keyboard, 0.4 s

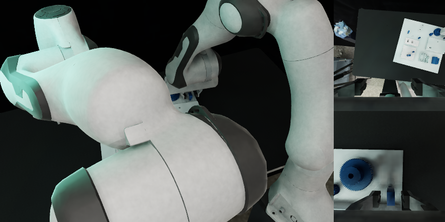R 92 932 979, 0 100 0, 97 0 24, 36. L -220 630 598, -2 100 1, 89 1 46, 78. Camera 961, 0 72 69, 100 0 0

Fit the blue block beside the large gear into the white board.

R> f1 x36
